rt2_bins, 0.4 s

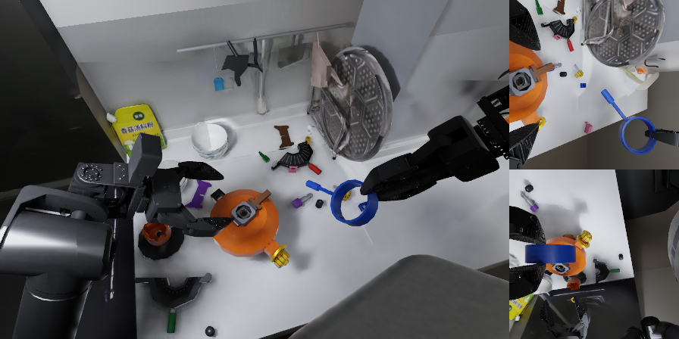R 315 -167 358, 12 63 -77, 19 74 64, 26. L 418 55 263, 1 -87 -50, -100 -1 0, 92. Camera 143 81 766, 54 -15 -83, -26 -97 0

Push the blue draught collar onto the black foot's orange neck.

0 141 153 119 153 125 145 255 128 128 128 128 128 128 0
